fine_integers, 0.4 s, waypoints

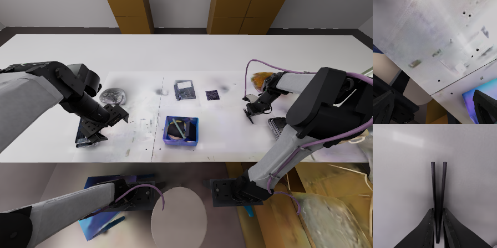R 365 -394 17, -1 0 -100, 26 -97 0, 9. L 234 263 152, -1 1 -100, 76 -64 -1, 89. Camera 53 -6 550, 44 -3 -90, -3 -100 2
36522,-39365,1670,-31127,-4141,100,865,23357,26277,15216,-28405,-13197,59,8920

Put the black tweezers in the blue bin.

36355,-38820,4780,-31137,-4142,78,0,23355,26277,15214,-28405,-13197,60,8960
